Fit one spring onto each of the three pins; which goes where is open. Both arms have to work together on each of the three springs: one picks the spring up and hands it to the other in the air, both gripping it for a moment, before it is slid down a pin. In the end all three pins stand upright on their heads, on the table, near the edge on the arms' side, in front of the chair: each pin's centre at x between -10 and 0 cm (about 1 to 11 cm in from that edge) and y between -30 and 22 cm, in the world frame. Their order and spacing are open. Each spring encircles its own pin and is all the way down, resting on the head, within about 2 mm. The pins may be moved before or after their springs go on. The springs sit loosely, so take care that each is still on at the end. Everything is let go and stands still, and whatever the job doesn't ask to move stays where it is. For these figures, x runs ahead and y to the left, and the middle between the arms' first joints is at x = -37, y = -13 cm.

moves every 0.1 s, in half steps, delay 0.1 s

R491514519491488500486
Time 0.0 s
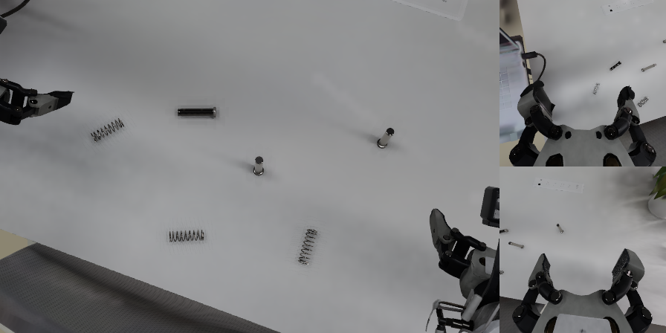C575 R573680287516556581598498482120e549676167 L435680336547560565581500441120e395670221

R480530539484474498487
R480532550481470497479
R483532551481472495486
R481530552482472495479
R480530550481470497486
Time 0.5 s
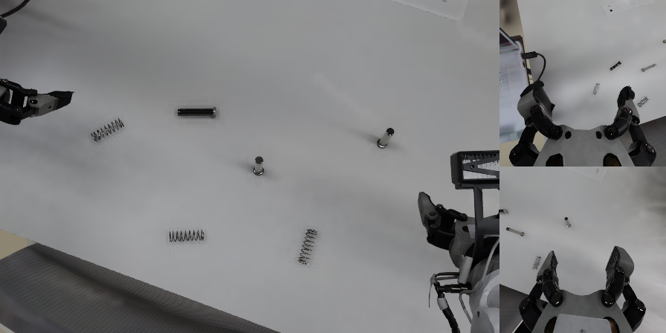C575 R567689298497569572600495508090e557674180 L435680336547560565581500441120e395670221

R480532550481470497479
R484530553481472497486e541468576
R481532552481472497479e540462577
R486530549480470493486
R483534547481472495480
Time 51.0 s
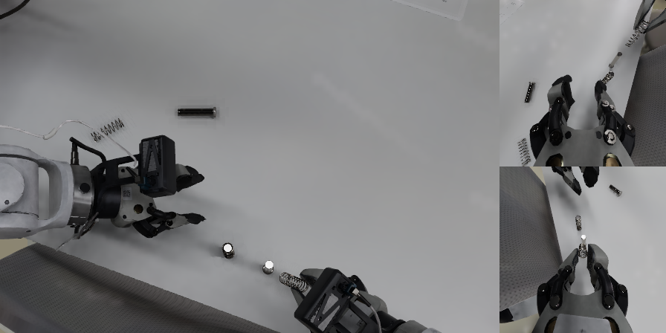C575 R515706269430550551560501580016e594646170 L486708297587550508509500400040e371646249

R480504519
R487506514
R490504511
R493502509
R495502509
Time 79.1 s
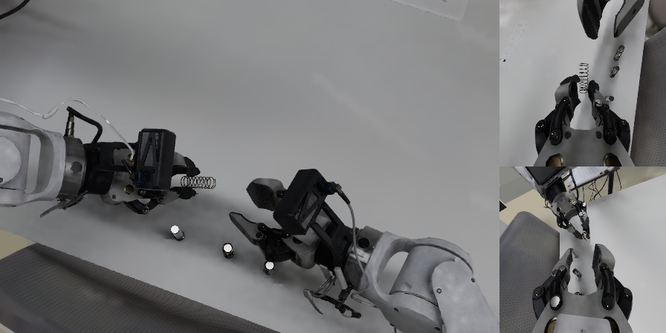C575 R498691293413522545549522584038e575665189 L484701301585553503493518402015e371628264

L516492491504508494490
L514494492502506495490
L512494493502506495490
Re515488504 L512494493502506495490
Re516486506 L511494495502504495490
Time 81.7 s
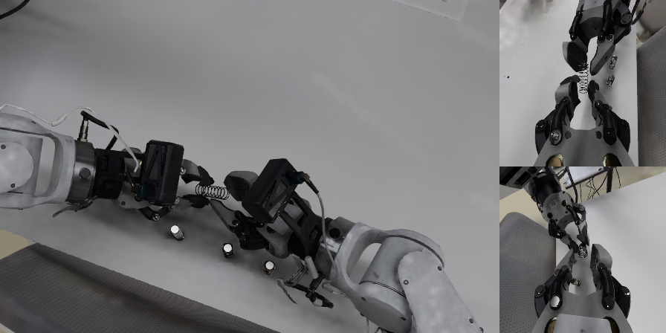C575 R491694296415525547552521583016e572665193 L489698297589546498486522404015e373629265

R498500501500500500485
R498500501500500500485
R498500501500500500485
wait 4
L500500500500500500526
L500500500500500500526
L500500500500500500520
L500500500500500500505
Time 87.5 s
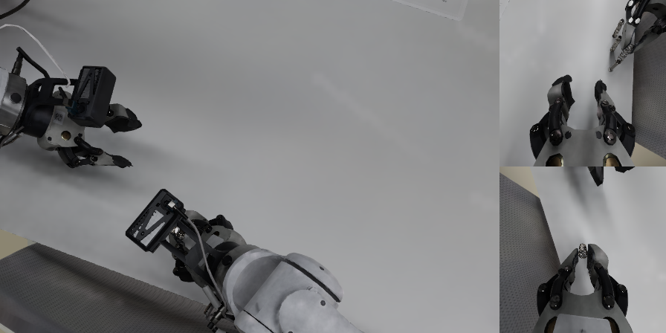C575 R477708286447575541561499580016e561668201 L463702314581558487484500401040e372623268

R491502510482500473490
R493506509487500480490
R496510506488500481490
R498506505490500487490
R497500503496498495490
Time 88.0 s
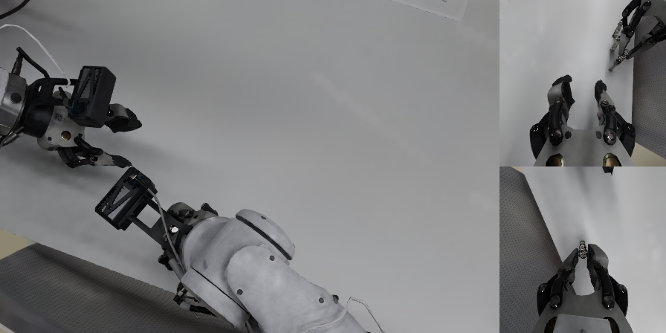C575 R475710288463588529560499580016e554666212 L463702314581558487484500401040e372623268

hold
hold
hold
R501514502
R503528501
R502528499
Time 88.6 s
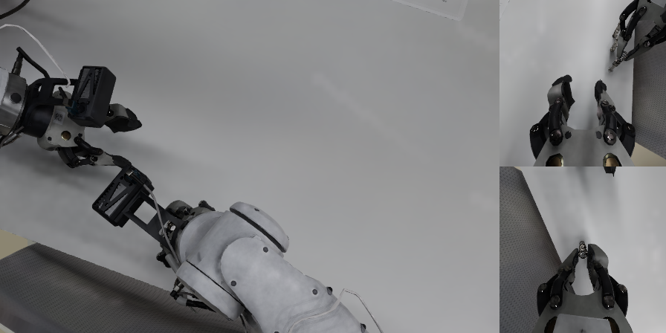C575 R475712288463588529560499580016e553666214 L463702314581558487484500401040e372623268

R501524497
R501520497e508494503
R503518497e511494504
R505516502
R503516503
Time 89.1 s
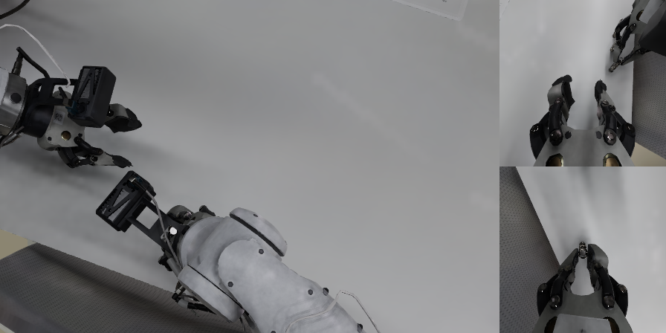C575 R475717288463588529560499580016e553666213 L463702314581558487484500401040e372623268

R503512501
R502508499
R501510497
R501508497
R502504499
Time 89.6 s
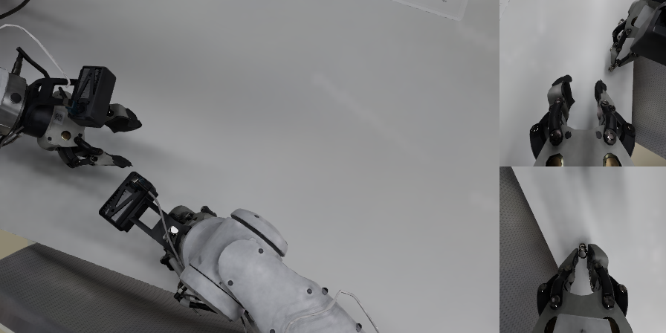C575 R475719288463588529560499580016e553666213 L463702314581558487484500401040e372623268

R502502499500500500523
R502502499500500500523
R502502499500500500517
hold
hold
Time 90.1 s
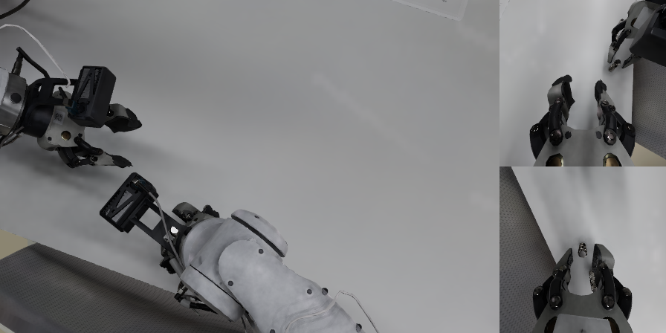C575 R475720288463588529560499580037e554666213 L463702314581558487484500401040e372623268

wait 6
R508464494
R519430488
R526420500510502513500
R531428506518502523500
R537446506517502525500
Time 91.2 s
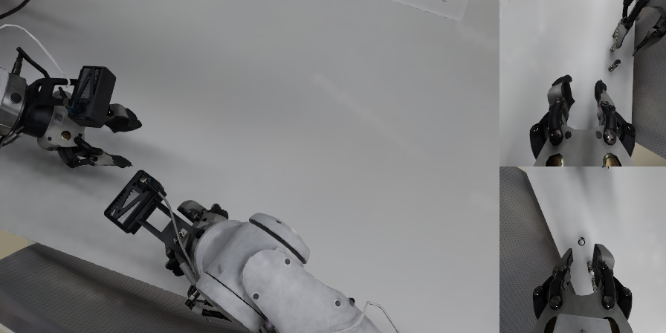C575 R479707287458585533560499580037e559665210 L463702314581558487484500401040e372623268

R531452506518500527500
R521476504511502515500
R508496499
hold
hold
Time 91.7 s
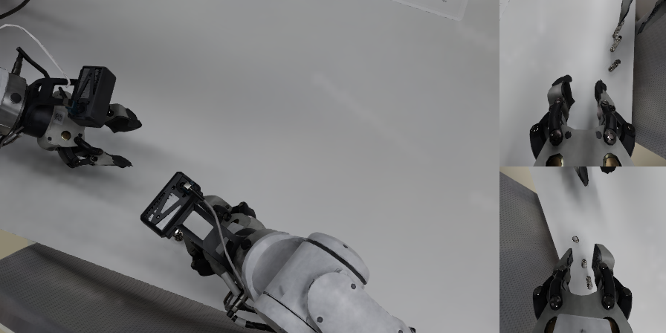C575 R484700287447574541561500580037e568665202 L463702314581558487484500401040e372623268

hold
hold
hold
hold
hold
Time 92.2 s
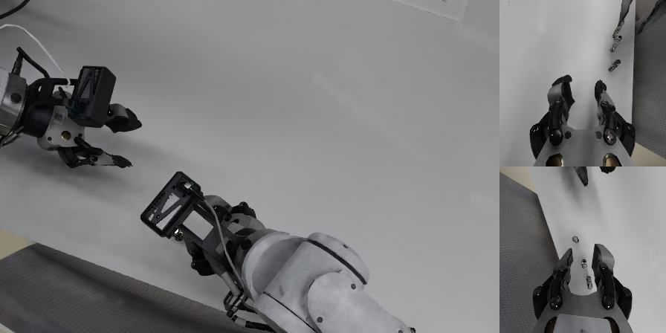C575 R484700287447574541561500579037e568665202 L463702314581558487484500401040e372623268

hold
hold
hold
hold
hold
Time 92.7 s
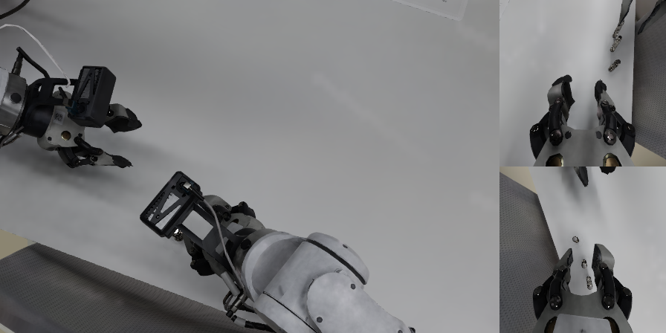C575 R484700287447574541561500579037e568665202 L463702314581558487484500401040e372623268

hold
hold
hold
hold
hold
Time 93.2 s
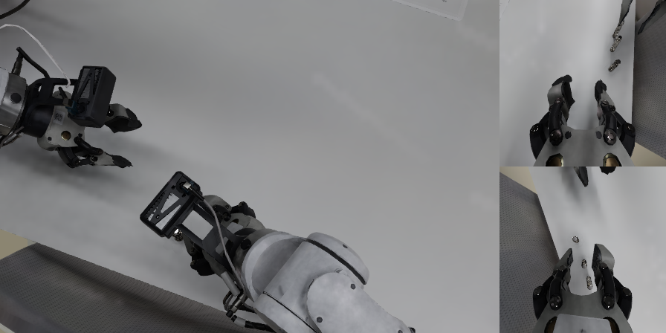C575 R484700287447574541561500579037e568665202 L463702314581558487484500401040e372623268

done
